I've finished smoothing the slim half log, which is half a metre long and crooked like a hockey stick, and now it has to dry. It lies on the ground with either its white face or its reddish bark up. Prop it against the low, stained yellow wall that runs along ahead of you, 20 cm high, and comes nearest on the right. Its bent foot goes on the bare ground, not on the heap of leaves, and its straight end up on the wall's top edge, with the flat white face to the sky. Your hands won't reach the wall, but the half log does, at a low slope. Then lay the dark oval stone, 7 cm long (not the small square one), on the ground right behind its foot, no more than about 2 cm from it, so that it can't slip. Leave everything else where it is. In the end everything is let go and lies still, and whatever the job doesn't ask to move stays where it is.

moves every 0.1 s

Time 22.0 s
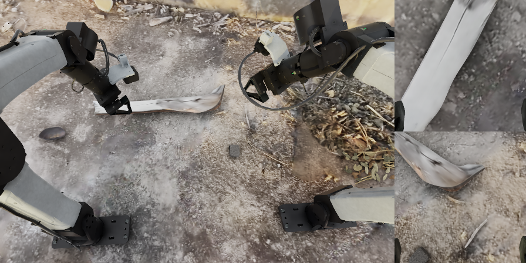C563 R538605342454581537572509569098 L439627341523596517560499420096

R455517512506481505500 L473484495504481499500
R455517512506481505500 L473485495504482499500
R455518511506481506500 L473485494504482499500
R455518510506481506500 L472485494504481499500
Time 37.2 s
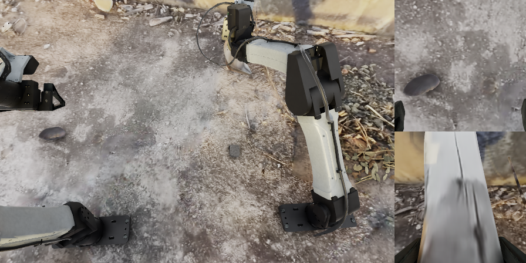C563 R540619428517530594598504481061 L396609327500592540600499502097

R514478515508508503490
R513476516509508504490
R514477515509508504490
R514478513509507503490
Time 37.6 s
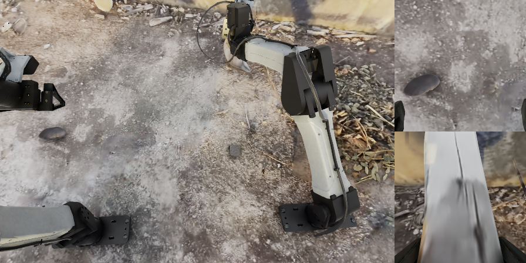C563 R541620432518529594598505480061 L396609327500592540600499502097

R513480511508507503490
R513479511508507503490
R511476510509506503490
R511475509509506503490
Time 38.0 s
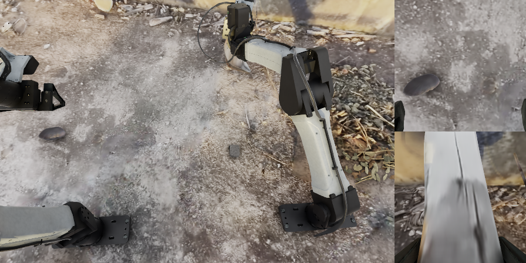C563 R542621433519530593598504479061 L396609327500592540600499502097

R511475509509506503490
R510474509509506503490
R509474508509506503490
R509474506509505503490
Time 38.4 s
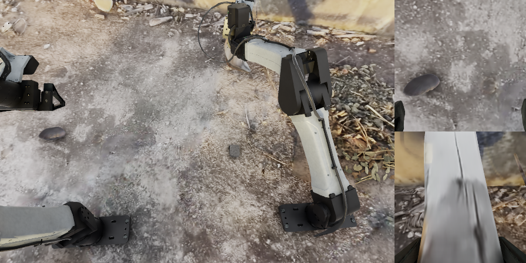C563 R542622434519530593598505478061 L396609327500592540600499502097

R509474505509505503490
R509474505509505503490
R509474505509506503490
R509474505509505503490
R507476505508505503490
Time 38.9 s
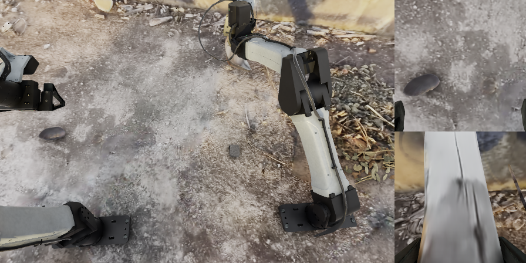C563 R543618435521527594597507477061 L396609327500592540600499502097

R505483503506504502490
R503491501503502501490
hold
R499504499
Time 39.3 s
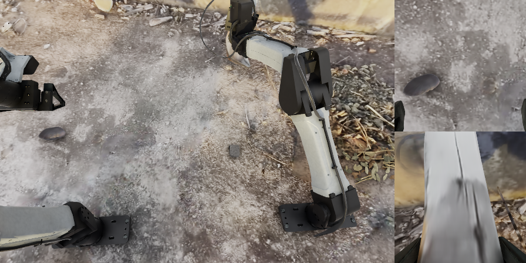C563 R544614436524522595596510474061 L396609327500592540600499502097

R499505499
R499505499
R499505499
R499505499
R499505499
R499504499
R499504499
R499505499
R499504499
R499502499
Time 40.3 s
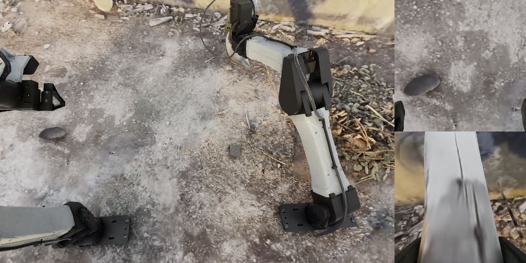C563 R544615436523523595596509474061 L396609327500592540600499502097

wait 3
R499498500
R500498500
R500498500
R500498500
R500498500
R500498500
R500499501
R500500501
R501505503
R501509506
R502516509
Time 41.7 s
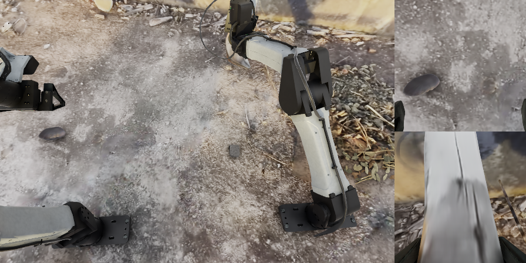C563 R544616436523524594596509475061 L396609327500592540600499502097

R503522512
R504521512
R504518511
R503511510
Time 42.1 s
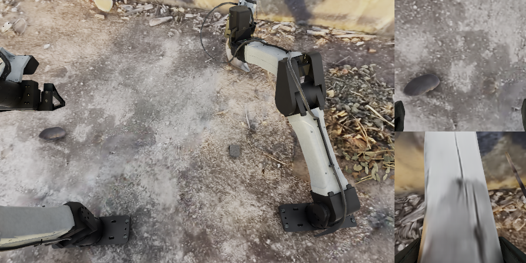C563 R545624438523526594596507474061 L396609327500592540600499502097

R501505509503500501490
R500503509504500501490
R500502507503500501490
R501504507503500501490
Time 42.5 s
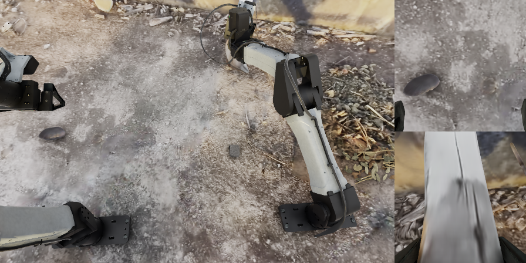C563 R545626439523525594596508474061 L396609327500592540600499502097

R502506507
R502506507503500501490
R502505506503500501490
R502504505
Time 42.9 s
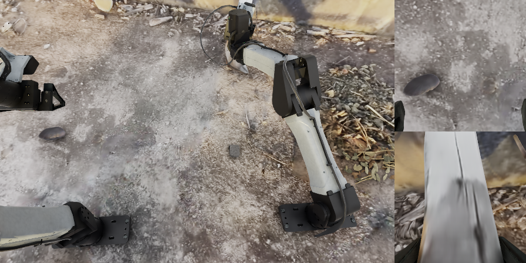C563 R545627439523525594596508475061 L396609327500592540600499502097

R502504505
R502504505
R502504505
R502503505
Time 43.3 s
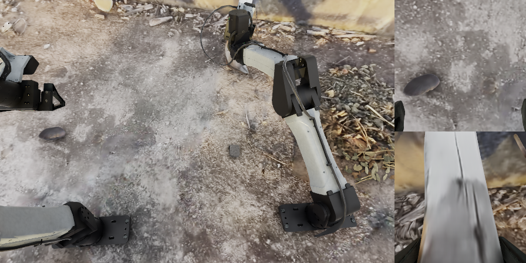C563 R545627440523525594596509475061 L396609327500592540600499502097

R502503505
R502503503
R502503502
R502502501
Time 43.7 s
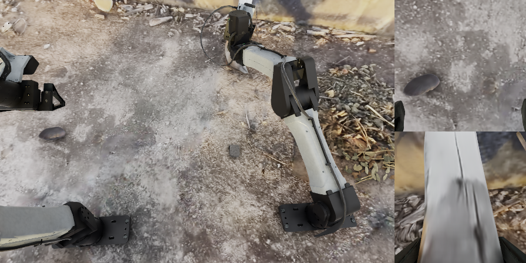C563 R545628441522523595596510475061 L396609327500592540600499502097

R502501501
R502501500
hold
hold
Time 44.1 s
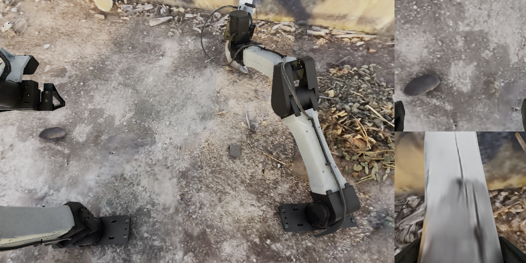C563 R545628441522523595596510475061 L396609327500592540600499502097

hold
hold
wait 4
R500501499499501499538
R500502499499501499538
